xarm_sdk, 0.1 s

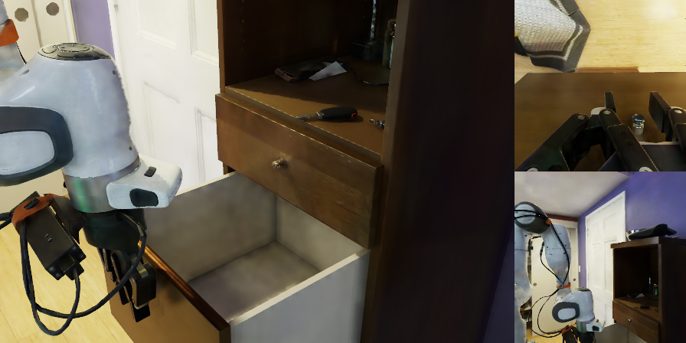R 310 -88 25, 8 -2 -100, -5 100 -2, 37. Camera 124 -642 513, 51 73 -46, 82 -57 0
arm.set_servo_cartesian([309.8, -87.8, 24.7, -178.7, 4.6, -177.1])
arm.set_gripper_position(365)

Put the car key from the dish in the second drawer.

arm.set_servo_cartesian([298.5, -85.5, 74.2, -179.7, 0.9, -176.7])
arm.set_gripper_position(426)
